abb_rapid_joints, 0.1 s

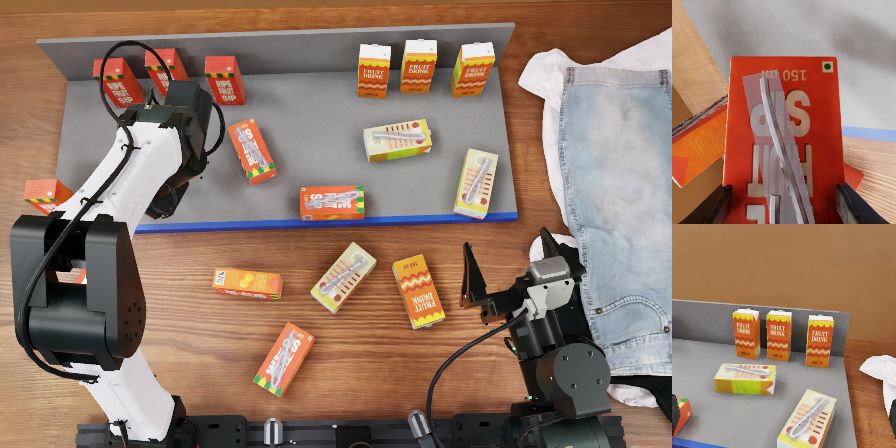R joints 9 -3 0 -4 -2 0, 237 -203 200, 98 19 -2, 19 -98 0, 93. L joints -6 112 78 -60 -43 16, 350 329 99, 0 68 -73, -39 -68 -63, 41. Camera 38 2 901, 31 1 -95, -1 -100 -2
T_ROB_R: MoveAbsJ [9.2,-3.3,0.2,-3.7,-2.1,0.0], vmax, fine, tool0;
T_ROB_R: g_MoveTo 92.9;
T_ROB_L: MoveAbsJ [-5.6,112.4,78.0,-60.3,-43.1,15.6], vmax, fine, tool0;
T_ROB_L: g_MoveTo 41.3;

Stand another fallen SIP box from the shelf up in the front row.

T_ROB_L: MoveAbsJ [-7.0,112.7,82.5,-64.6,-49.1,41.4], vmax, fine, tool0;
T_ROB_L: g_MoveTo 33.5;
